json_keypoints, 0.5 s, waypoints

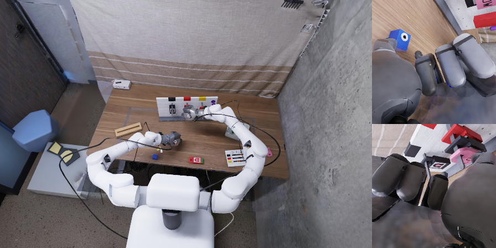R 662 -27 217, 70 8 -71, 4 -100 -7, 52, tips -26 -133 239, -24 -191 239, -4 -138 138, 19 -142 130, 32 -145 124. L 533 63 59, 73 5 -68, 9 -100 2, 40, tips -51 143 230, -49 190 231, -18 138 131, 4 142 127, 23 145 123. Camera -184 -41 1394, 54 2 -84, 7 -100 2
{"right": {"points": [578.3, -37.3, 302.8, 660.7, 8.3, 220.1, 663.6, -63.1, 214.8], "thumb": [-26.4, -133.2, 239.2], "index": [-24.0, -190.7, 238.7], "middle": [-4.1, -138.0, 138.3], "ring": [18.6, -141.9, 130.0], "little": [32.4, -145.1, 124.0]}, "left": {"points": [445.2, 56.3, 140.8, 535.4, 32.7, 59.5, 529.8, 92.3, 58.1], "thumb": [-50.9, 142.9, 230.0], "index": [-48.6, 189.9, 230.9], "middle": [-18.4, 138.3, 130.7], "ring": [4.2, 142.2, 127.3], "little": [22.5, 144.5, 123.1]}}

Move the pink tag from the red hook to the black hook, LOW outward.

{"right": {"points": [575.6, -27.5, 294.6, 655.6, 18.3, 209.2, 663.7, -55.8, 209.6], "thumb": [-26.3, -133.5, 239.1], "index": [-23.7, -190.2, 238.6]}, "left": {"points": [445.1, 56.2, 140.6, 535.5, 31.0, 59.4, 529.6, 93.9, 58.0], "index": [-48.3, 189.0, 230.7], "little": [22.5, 144.6, 123.0]}}
